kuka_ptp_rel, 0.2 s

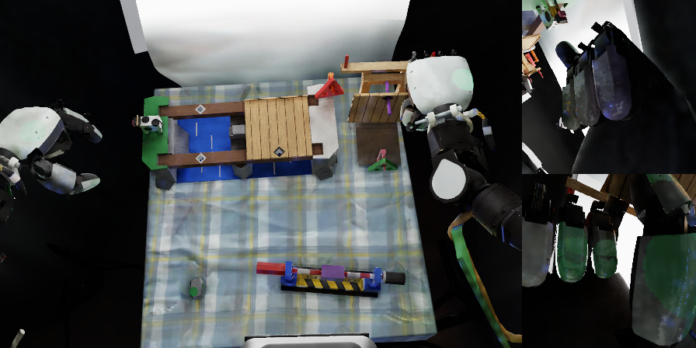R joints -26 -64 77 -123 -35 69, 603 -202 127, 37 58 -73, -92 14 -36, 3, tips 51 86 61, 57 58 70, 29 84 -6, 46 77 -14, 60 74 -27. L joints 34 -38 76 30 -22 -5, 488 322 167, 6 -75 -66, 100 1 8, 55, tips 22 -111 81, 27 -34 87, 19 -76 9, 36 -75 -1, 51 -74 -12. Camera 165 -7 924, 36 6 -93, 1 -100 -6

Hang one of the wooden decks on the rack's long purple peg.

R: PTP_REL {A1 0.10, A2 -0.02, A3 0.10, A4 -0.23, A5 -0.02, A6 0.19}
R: GRIP(22.0)
R: SET_thumb({thumb_x 0.2, thumb_y 8.3, thumb_z 3.0})
L: GRIP(60.4)
